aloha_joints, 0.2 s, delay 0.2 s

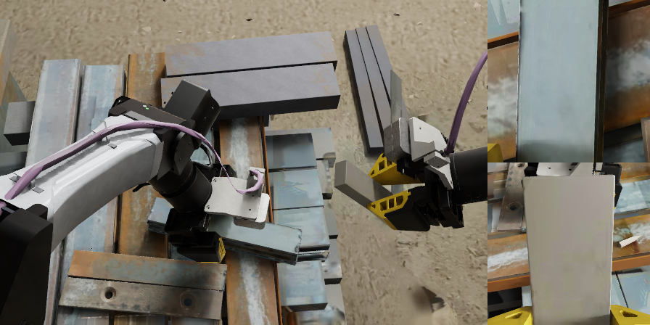R joints -1 98 77 -63 -56 -82, 326 -145 187, 7 83 -55, 100 -9 0, 32. L joints -25 120 87 -52 25 74, 342 43 44, -11 -42 -90, -98 18 3, 71. Camera 48 9 735, 50 1 -86, 1 -100 0
[-0.437, 2.096, 1.515, -0.902, 0.440, 1.284, 0.75, -0.009, 1.710, 1.342, -1.094, -0.981, -1.431, 0.34]

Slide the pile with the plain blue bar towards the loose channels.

[-0.429, 2.116, 1.468, -0.831, 0.439, 1.313, 0.64, -0.009, 1.710, 1.340, -1.093, -0.981, -1.427, 0.00]
